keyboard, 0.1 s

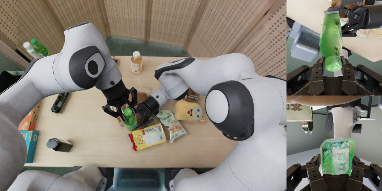R -55 729 148, -75 -3 -66, 66 -1 -75, 58. L -52 568 147, 33 82 -47, 81 0 58, 31. Camera 900, 1 93 36, 100 -1 0

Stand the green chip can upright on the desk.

R> x40 L> x31
